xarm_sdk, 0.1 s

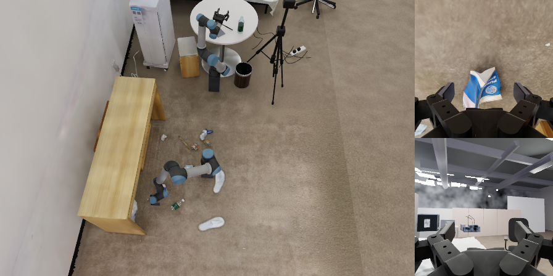R -67 -614 1212, -30 -91 30, -95 32 2, 85. L 509 937 95, 1 -42 -91, 100 3 0, 85. Camera -81 1750 3136, 3 -45 -89, -100 -7 0
right.set_servo_cartesian([-66.6, -614.0, 1211.9, 4.1, -72.4, 67.5])
right.set_gripper_position(848)
left.set_servo_cartesian([508.9, 936.6, 94.6, -180.0, 24.9, 92.0])
left.set_gripper_position(847)

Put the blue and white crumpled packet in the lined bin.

right.set_servo_cartesian([-66.5, -613.8, 1212.1, 4.0, -72.4, 67.6])
right.set_gripper_position(847)
left.set_servo_cartesian([508.7, 928.8, 79.4, -180.0, 25.0, 91.4])
left.set_gripper_position(850)
